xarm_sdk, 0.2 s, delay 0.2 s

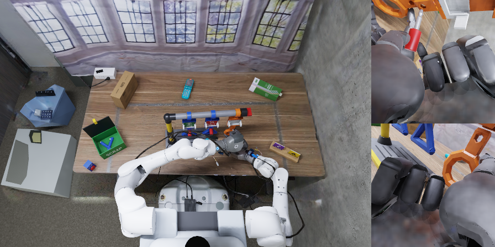R 502 -199 107, 75 56 36, 4 -58 81, 68, tips -62 -120 240, -62 -205 240, -21 -141 139, -5 -146 136, 10 -155 126. L 442 -209 180, 74 -17 -65, 0 -97 26, 15, tips -42 151 224, -44 176 225, -19 148 133, 3 148 132, 18 157 122. Camera -38 34 1387, 43 1 -90, -1 -100 -2
right.set_servo_cartesian([502.3, -199.1, 107.1, 66.1, -27.5, 138.1])
right.set_gripper_position(614)
right.move_thumb(-62.2, -120.3, 240.1)
right.move_index(-62.1, -204.7, 239.8)
right.move_middle(-21.2, -141.2, 138.6)
right.move_ring(-5.5, -146.1, 136.0)
right.move_little(9.7, -155.4, 126.1)
left.set_servo_cartesian([441.9, -208.5, 180.4, 158.3, -46.0, 16.1])
left.set_gripper_position(128)
left.move_thumb(-42.2, 151.3, 223.9)
left.move_index(-44.2, 176.3, 224.8)
left.move_middle(-19.0, 147.8, 133.2)
left.move_ring(2.6, 148.2, 132.1)
left.move_little(18.4, 156.7, 121.6)

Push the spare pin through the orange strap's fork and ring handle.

right.set_servo_cartesian([502.1, -200.9, 118.7, 66.3, -27.4, 137.7])
right.set_gripper_position(224)
right.move_thumb(-62.2, -120.2, 240.1)
right.move_index(-62.0, -204.5, 239.8)
left.set_servo_cartesian([441.9, -208.4, 180.8, 158.4, -45.9, 15.9])
left.set_gripper_position(0)
left.move_thumb(-42.2, 151.2, 223.9)
left.move_index(-44.2, 176.2, 224.8)
